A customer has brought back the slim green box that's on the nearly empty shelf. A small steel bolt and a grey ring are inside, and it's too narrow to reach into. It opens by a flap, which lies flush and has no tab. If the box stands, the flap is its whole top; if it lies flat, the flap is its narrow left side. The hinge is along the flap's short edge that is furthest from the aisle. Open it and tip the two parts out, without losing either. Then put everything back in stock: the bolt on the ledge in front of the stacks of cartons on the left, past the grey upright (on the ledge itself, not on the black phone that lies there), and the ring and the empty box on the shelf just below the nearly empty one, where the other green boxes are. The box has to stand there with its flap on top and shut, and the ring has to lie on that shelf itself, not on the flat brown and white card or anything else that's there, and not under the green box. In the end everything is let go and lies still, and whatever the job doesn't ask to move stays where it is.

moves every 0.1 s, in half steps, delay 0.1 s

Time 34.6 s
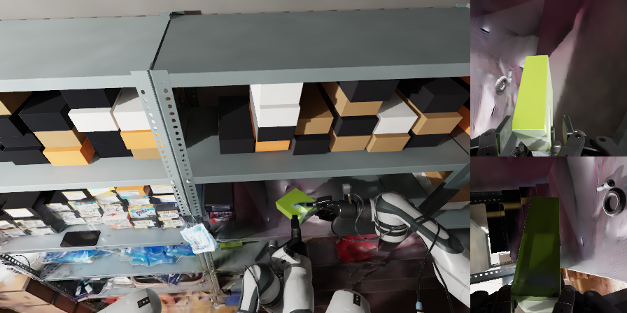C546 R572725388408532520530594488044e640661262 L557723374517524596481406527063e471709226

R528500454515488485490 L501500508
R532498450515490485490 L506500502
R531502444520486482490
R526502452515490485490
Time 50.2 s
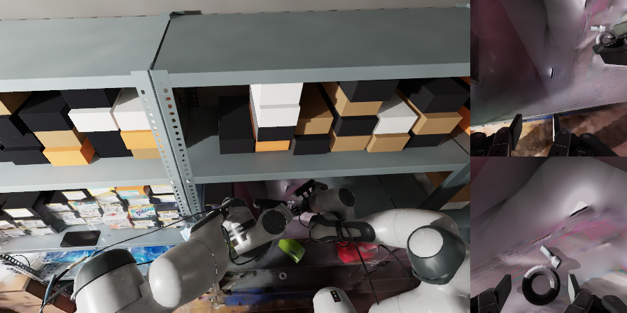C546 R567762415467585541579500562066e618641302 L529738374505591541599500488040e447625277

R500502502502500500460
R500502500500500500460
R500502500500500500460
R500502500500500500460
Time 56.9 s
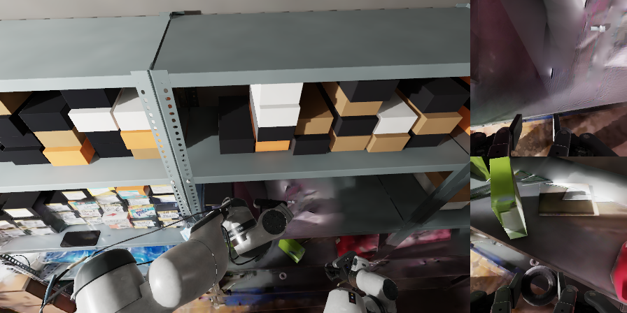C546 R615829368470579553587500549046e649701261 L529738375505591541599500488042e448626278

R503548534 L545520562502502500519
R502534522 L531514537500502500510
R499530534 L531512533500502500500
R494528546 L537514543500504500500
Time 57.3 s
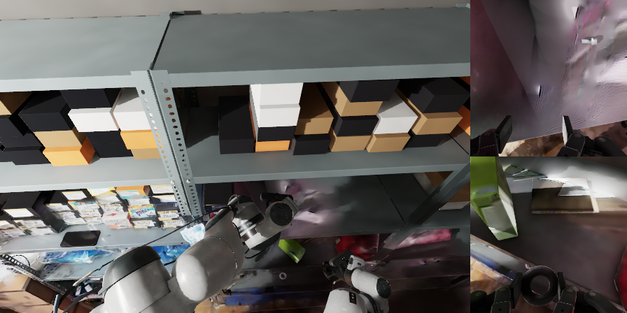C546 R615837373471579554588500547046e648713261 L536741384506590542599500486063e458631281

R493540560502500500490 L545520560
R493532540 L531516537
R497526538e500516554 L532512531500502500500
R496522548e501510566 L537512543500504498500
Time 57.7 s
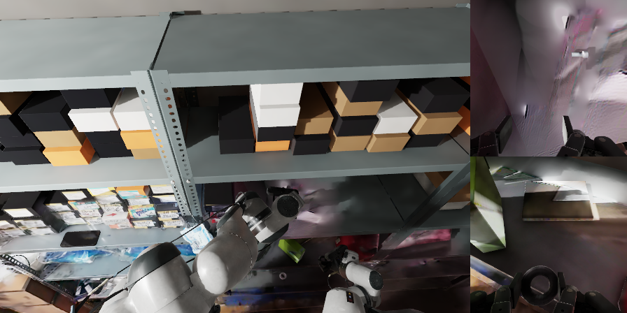C546 R614843383471578555588500547046e647721269 L543744393506590543599501485063e467638286

R488532569 L545522562502504500500
R490526551 L531518539
R498532522 L534512531
R504544502e491516539 L537510541500502498500
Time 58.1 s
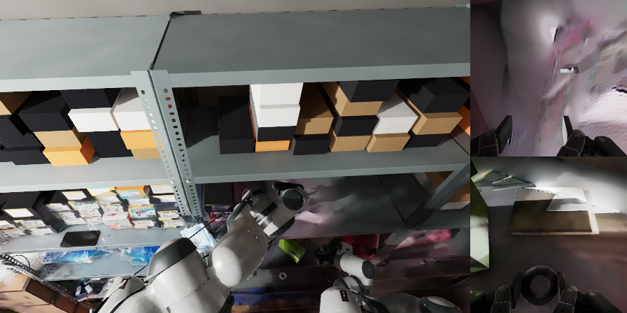C546 R612847394471579554588500547046e646724281 L550747402507590544598501483063e473645292

R497552514e487520559 L541520560500504500500
R492540519 L531520541
R499518514 L528510526
R502506494 L524504524500502500500
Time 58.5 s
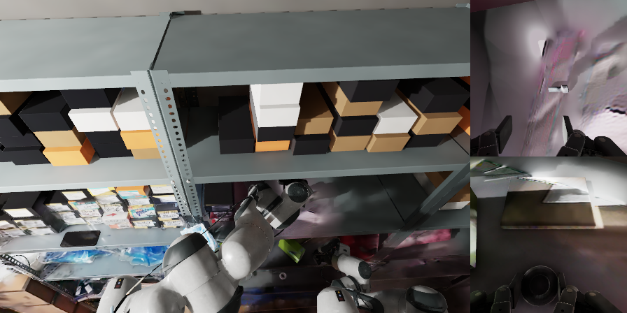C546 R612855397471579554588500547046e644727289 L558750411508590544598500481063e479653299

R501506490e501492512 L522512528
R496506496e498490524 L518514524
R498506502 L515506515
R502504502 L513502513500502500500
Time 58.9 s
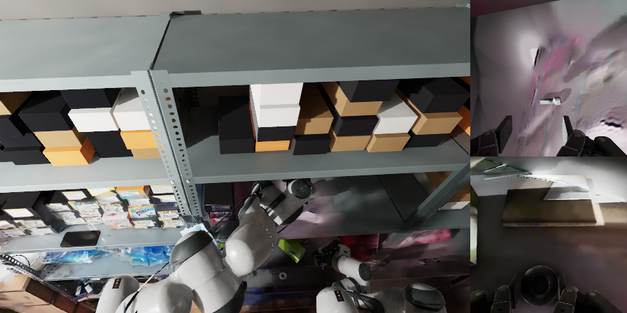C546 R612855396471578555588500547046e644727290 L561752415508589544598500480063e480656302

R498504496 L511506513
R499506494 L509508513
R498504498 L509506513
R500504498e499496514 L511504513
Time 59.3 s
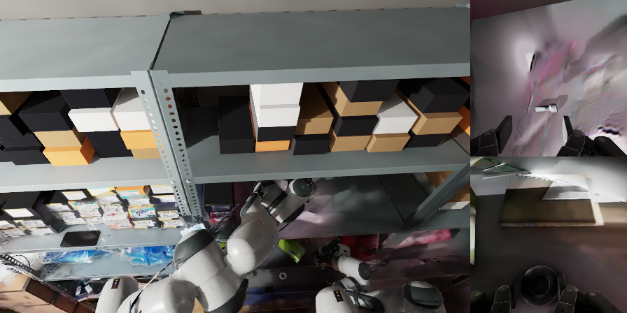C546 R612856396471579555588500547046e644727292 L563752418509589544598501479063e481659304

Re499494516 L507504507
L504506502
hold
hold
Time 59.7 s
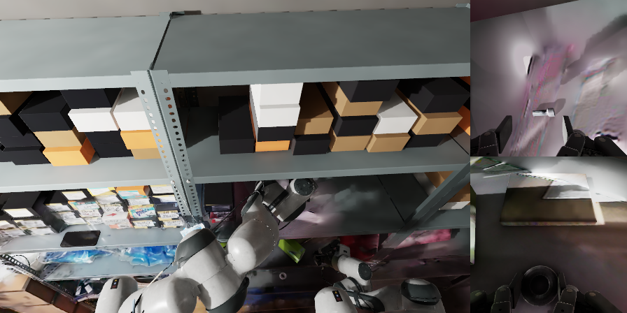C546 R612856396471579554588500548046e644726293 L564753419509589544598501479063e482660305

hold
hold
R500500500500500502526 L505516508
R500500500500500500526 L509530517
R505482488498500500526e509482489 L514538525
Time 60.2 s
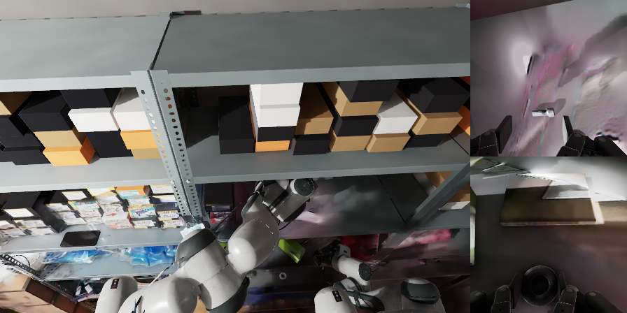C546 R612856395471579555588500547050e644725293 L564754420509589544598501479063e482662306

R514462475500502500518 L516534523
R519450461500500500509 L511520513
R515452463 L504514502
R510454473 L500510498
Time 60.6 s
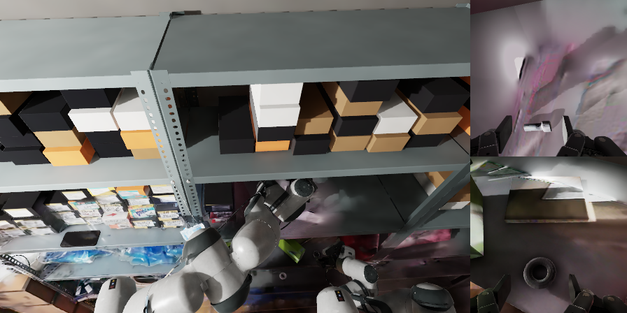C546 R616849390471579555588500547072e647720288 L566761423509589544598501479063e484668310

R510460475 L500510500
R508474479 L500508502
R501490490 L500502502502498498460
R494500500 L502498500502500498460
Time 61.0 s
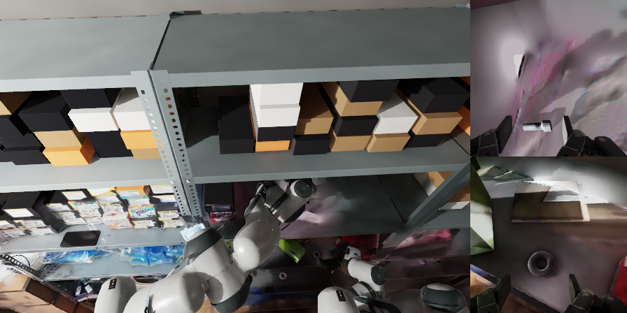C546 R618842386472579554588500547072e649712285 L566762423509589544598500479061e485669310

L500500498500500500460
L498500498500500500460
L498498500500500500460
L500500500500500500467
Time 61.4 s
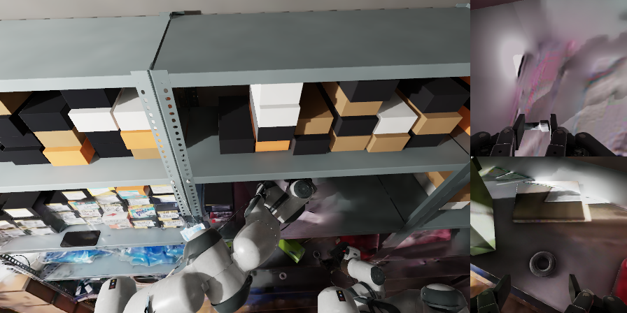C546 R617842386471579554588500547072e649712285 L567762423509589544598500480034e485669310

L500500500500500500467
L500500500500500500467
hold
hold
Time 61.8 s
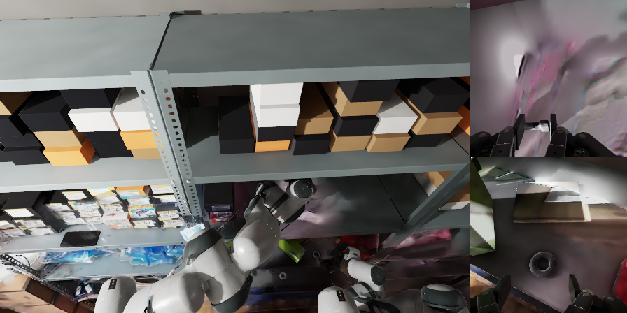C546 R617842386471579554588500547072e649712285 L566762423509589544598500480034e485669310

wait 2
L500488500
L500476500
L498470496
L497478492
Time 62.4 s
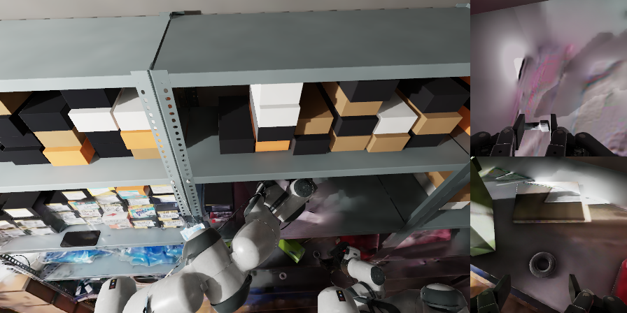C546 R617842386471579554588500547072e649712285 L567759423510589544598500480034e484668309

L499486492
L499488494
L498486496
L497486494
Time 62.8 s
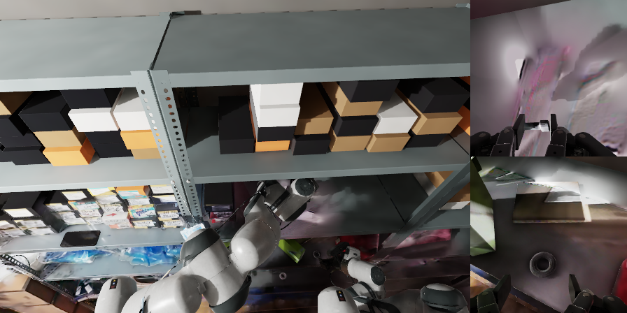C546 R617842386471579554588500547072e649712285 L567756421510589544598500479034e484665308

L499486494
L498492496
L496496500
hold
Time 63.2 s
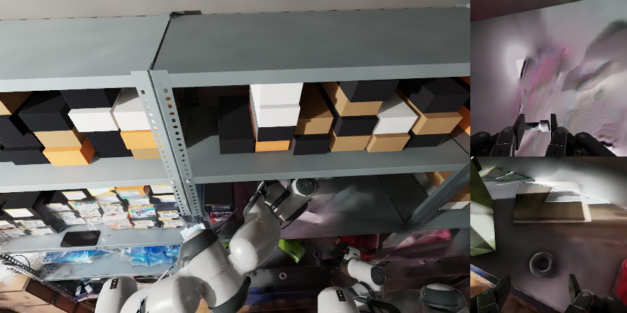C546 R617842386471579554588500547072e649712285 L567754420510589544598500479034e483664307

hold
hold
hold
hold
L486496473498498500490
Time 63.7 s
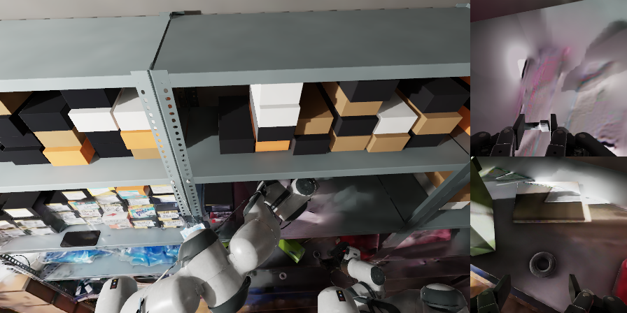C546 R617842386471579554588500547072e649712285 L567754421509589544598500479034e482662305

L472494446496498502490
L464490429494500501490
L474492456
L473496464496498500490
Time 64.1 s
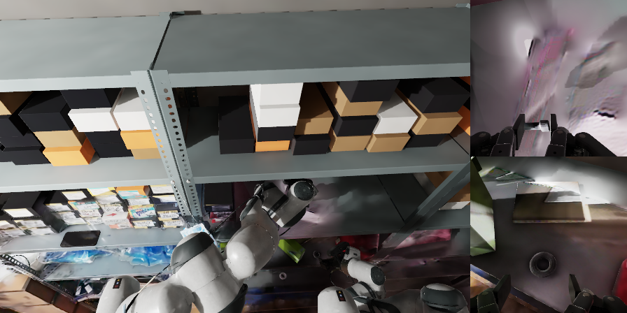C546 R617842386471579554588500547072e649712285 L562752410509591541598500480034e480655300

L470496453496498502490
L465492433494500501490
L476490456
L475494462498498500490
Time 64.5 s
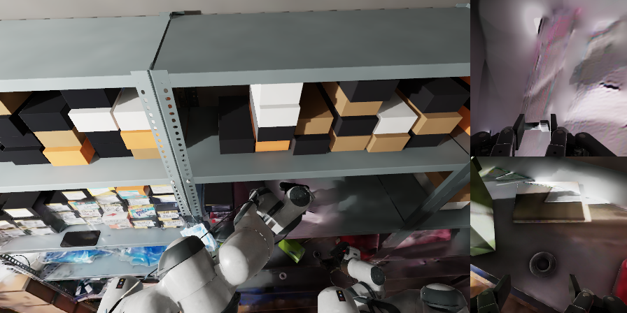C546 R617842386471579554588500547072e649712285 L556751400508592538598500481034e476648294

L472494454496498502490
L468490431494498501490
L475490458e478474470
L473492464498500502490e480478472
